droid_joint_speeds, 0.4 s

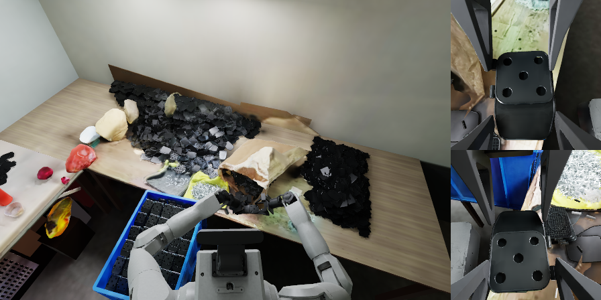R joints -14 -42 21 89 -10 -10 75, 542 -209 148, 3 81 -58, 100 -6 -3, 59. L joints 43 25 -65 -88 16 32 46, 539 -145 147, 0 -71 -70, -100 3 -3, 55. Camera -64 31 1389, 65 -4 -76, -2 -100 3

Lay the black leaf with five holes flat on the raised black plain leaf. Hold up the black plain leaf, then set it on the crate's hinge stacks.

[-0.01, 0.00, 0.01, -0.01, 0.00, 0.03, 0.02, 0.16, 0.00, 0.00, 0.00, 0.00, 0.00, 0.00, 0.00, 0.60]
